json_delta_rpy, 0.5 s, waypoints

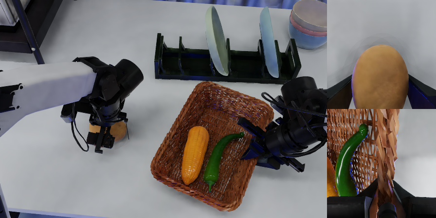R 244 -170 77, 4 48 -87, -33 -82 -47, 9. L 317 161 30, 18 17 -97, 98 -6 17, 60. Camera -111 -32 711, 59 7 -80, 11 -99 -1

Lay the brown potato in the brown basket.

{"right": {"position": {"x": -0.1, "y": -0.2, "z": -0.1}, "rotation": {"roll": -0.1, "pitch": 0.0, "yaw": 0.0}, "grip": 0.00}, "left": {"position": {"x": 3.5, "y": -76.0, "z": 108.7}, "rotation": {"roll": -1.6, "pitch": -7.4, "yaw": -26.3}, "grip": 0.23}}
